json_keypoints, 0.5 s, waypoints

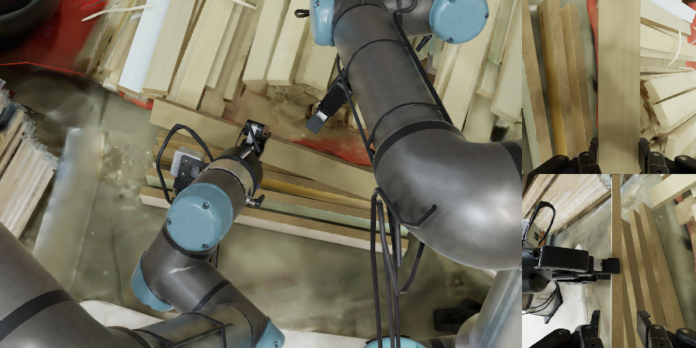R 411 -208 187, -33 67 -66, 57 -42 -71, 42. L 412 -114 139, 57 -42 -71, 57 -42 71, 43. Camera -106 28 1263, 39 -11 -92, -27 -96 0
{"right": {"points": [450.6, -288.0, 266.5, 392.8, -194.9, 208.6, 428.2, -220.5, 165.0]}, "left": {"points": [343.8, -63.9, 223.8, 429.9, -127.6, 161.2, 394.2, -101.0, 116.7]}}

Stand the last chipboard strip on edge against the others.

{"right": {"points": [444.2, -241.5, 231.9, 372.7, -163.3, 168.7, 405.5, -187.5, 127.9]}, "left": {"points": [342.8, -64.5, 224.0, 418.1, -119.0, 147.2, 405.3, -109.6, 131.3]}}
